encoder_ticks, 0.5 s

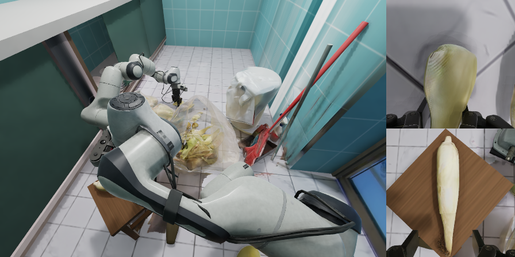R joints 68 -59 31 -139 33 96 -29, -181 -64 450, -12 23 -97, 89 45 0, 70. L joints 14 49 -19 -86 6 118 13, 642 339 25, -24 -17 -96, -27 -93 23, 41. Camera -287 -389 983, 58 34 -74, 51 -86 0
2817,1372,2398,471,2427,3143,1717,70,2206,2604,1830,1070,2115,3393,2201,41

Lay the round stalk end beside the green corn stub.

2817,1372,2398,471,2427,3143,1717,69,2204,2550,1833,1079,2119,3360,2189,70
